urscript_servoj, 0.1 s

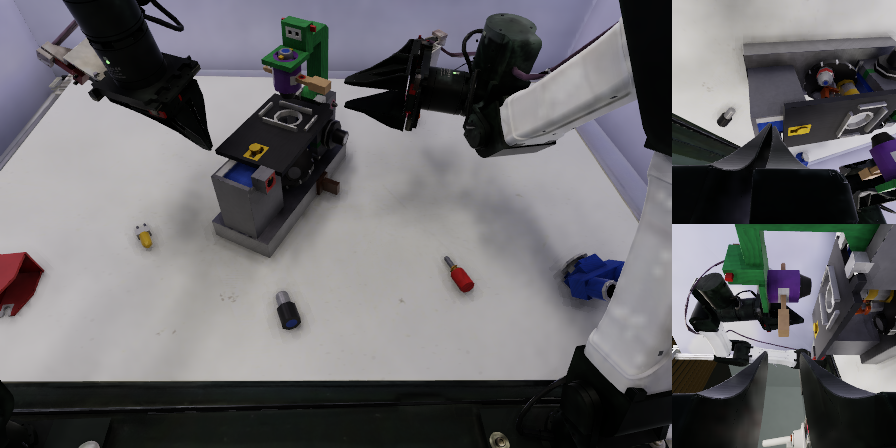R joints 9 112 57 57 -67 92, 388 -74 200, 25 97 2, 1 1 -100, 32. L joints -23 101 96 -74 1 -87, 322 130 171, 16 -9 -98, 89 -43 18, 0. Camera -85 -25 483, 64 -4 -76, -3 -100 3
servoj([0.1556, 1.9527, 1.0025, 0.9949, -1.1663, 1.6042]) # right
rq_move(166) # right
servoj([-0.3950, 1.7699, 1.6796, -1.2964, 0.0255, -1.5130]) # left
rq_move(255) # left

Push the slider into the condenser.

rq_move(164) # right
servoj([-0.3972, 1.8030, 1.6435, -1.2807, 0.0305, -1.5238]) # left
